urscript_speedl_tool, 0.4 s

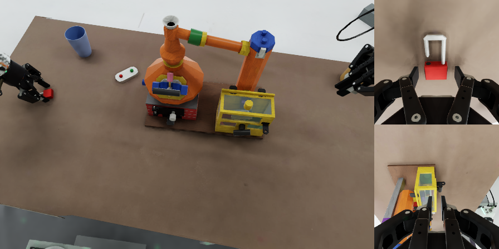R 371 459 335, -41 91 -1, -11 -6 -99, 17. L -518 745 515, 35 93 8, -21 0 98, 64. Camera 763, 1 89 46, 100 -1 0

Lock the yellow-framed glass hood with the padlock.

speedl(in_tool([0.000, 0.000, 0.000, 0.00, 0.00, 0.00]), a=5) # right
rq_move(205) # right
speedl(in_tool([0.002, 0.003, 0.002, 0.00, 0.00, 0.00]), a=5) # left
rq_move(184) # left
